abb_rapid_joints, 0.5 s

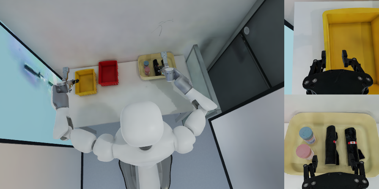R joints 70 44 -67 -88 103 41 -46, 636 -206 187, 74 8 -67, 10 -99 0, 69. L joints -75 61 74 -54 -75 45 -9, 608 551 126, 64 5 -76, 7 -100 0, 34. Camera -38 6 1242, 37 -3 -93, -10 -99 -1
T_ROB_R: MoveAbsJ [70.1,44.3,-66.5,-87.6,102.8,40.6,-46.0], vmax, fine, tool0;
T_ROB_R: g_MoveTo 68.6;
T_ROB_L: MoveAbsJ [-74.7,60.9,74.5,-54.1,-74.7,45.0,-9.2], vmax, fine, tool0;
T_ROB_L: g_MoveTo 33.9;

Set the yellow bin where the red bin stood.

T_ROB_R: g_MoveTo 69.7;
T_ROB_L: MoveAbsJ [-75.3,61.7,75.2,-52.5,-73.4,45.0,-11.6], vmax, fine, tool0;
T_ROB_L: g_MoveTo 34.7;
